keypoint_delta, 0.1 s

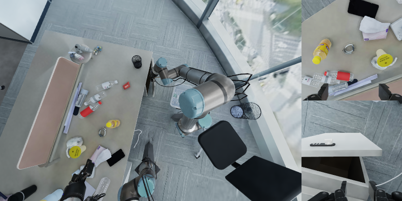R 1 986 375, -26 97 -1, 7 1 -100, 42. L -343 564 -256, -35 88 32, -68 0 -74, 87. Camera 994, 0 99 15, 100 0 0

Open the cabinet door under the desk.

R502595501501501495501501504 L500500500497500497503500503
